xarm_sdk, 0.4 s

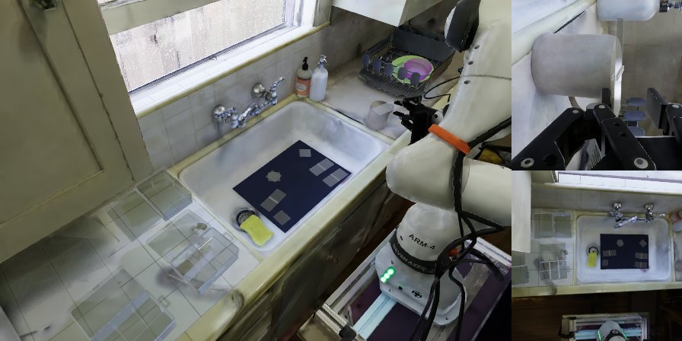R 362 -538 120, 94 -20 -28, 27 -6 96, 40. Camera -49 565 868, 51 -46 -73, -67 -74 0
arm.set_servo_cartesian([362.0, -538.4, 119.9, 106.2, -0.4, 78.0])
arm.set_gripper_position(386)

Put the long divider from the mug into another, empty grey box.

arm.set_servo_cartesian([376.8, -545.6, 114.7, 106.1, -0.3, 77.4])
arm.set_gripper_position(390)
